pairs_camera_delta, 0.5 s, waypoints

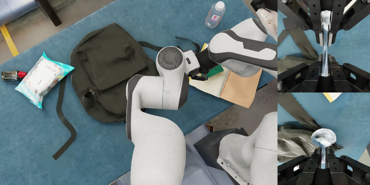R 182 -73 1053, -58 40 70, 41 90 -17, 8. L 137 -54 1048, 16 12 98, 41 89 -17, 10. Camera 1181, 0 -19 -98

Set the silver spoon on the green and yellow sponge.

R: position x=+0 y=+0 z=-1 rotation rx=-0.2 ry=-0.1 rz=+0.0 grip=-8 | L: position x=+0 y=-1 z=-1 rotation rx=+0.0 ry=+0.5 rz=-0.1 grip=+40
